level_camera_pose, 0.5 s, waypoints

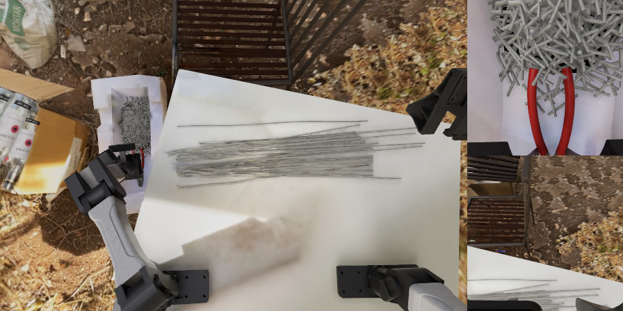R 371 399 167, -2 65 76, 100 -1 4, 73. L -348 1113 147, 3 92 40, 99 -8 11, 30. Camera 642, 6 98 20, 100 -6 0
R593600292498565576600499504073 L413778287503592540599492511030

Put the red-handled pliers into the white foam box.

L413779287504592540599492511050
